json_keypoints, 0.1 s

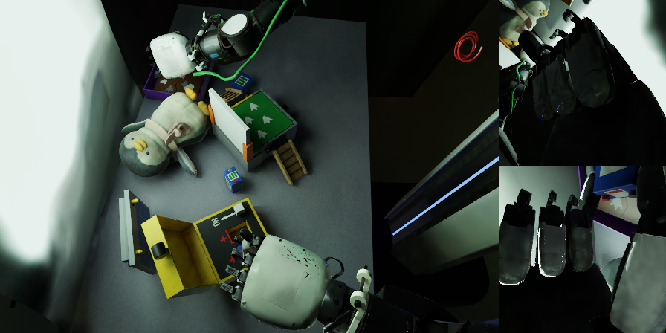R 640 -229 72, 5 -25 -97, -99 -17 -1, 39, tips 41 104 70, 45 41 75, 24 75 5, 38 73 -10, 51 70 -25. L 437 282 189, 7 -74 -67, 93 -19 31, 35, tips 34 -99 76, 37 -39 78, 22 -73 12, 37 -72 -1, 51 -71 -14. Camera 461 380 678, 1 -46 -89, -100 -2 0
{"right": {"points": [634.1, -198.8, 188.2, 668.8, -224.0, 72.4, 611.0, -233.8, 72.0], "thumb": [40.8, 104.4, 69.5], "index": [45.1, 40.6, 75.0], "middle": [24.2, 75.0, 4.9], "ring": [38.0, 72.6, -9.8], "little": [50.8, 69.5, -25.2]}, "left": {"points": [428.5, 370.7, 269.1, 462.6, 276.7, 197.4, 411.6, 287.2, 180.2], "thumb": [34.3, -99.3, 75.5], "index": [36.7, -38.8, 78.1], "middle": [22.0, -72.9, 12.2], "ring": [37.0, -72.0, -0.6], "little": [51.4, -70.6, -13.7]}}

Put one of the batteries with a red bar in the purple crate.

{"right": {"points": [634.3, -198.3, 179.2, 649.9, -227.8, 63.5, 630.2, -231.2, 63.5], "thumb": [40.7, 104.6, 69.5], "little": [50.8, 69.5, -25.3]}, "left": {"points": [428.6, 370.4, 269.0, 465.2, 275.9, 198.0, 408.9, 287.6, 179.2], "thumb": [34.4, -99.0, 75.5], "index": [36.7, -39.0, 78.1]}}
